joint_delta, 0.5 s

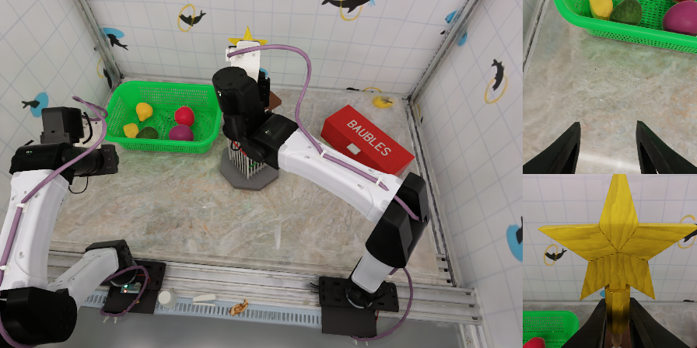R joints 57 98 92 -3 55 7, 374 14 399, 100 1 -8, 1 -100 1, 15. L joints 11 53 54 -58 -1 0, 231 356 199, 55 12 -83, 21 -98 0, 40. Camera -156 -47 829, 52 2 -85, 8 -100 2

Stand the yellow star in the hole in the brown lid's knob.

R503491422593504490492 L500500500500500500499
